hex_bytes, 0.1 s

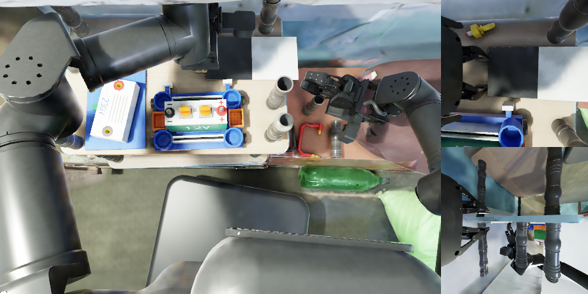R 238 733 300, -94 -1 35, 1 -100 0, 32. L -51 722 358, 3 100 0, 1 0 -100, 61. Camera 730, 0 99 16, 100 0 0

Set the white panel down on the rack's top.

80781580E8088257FFB428008008008008008006CD
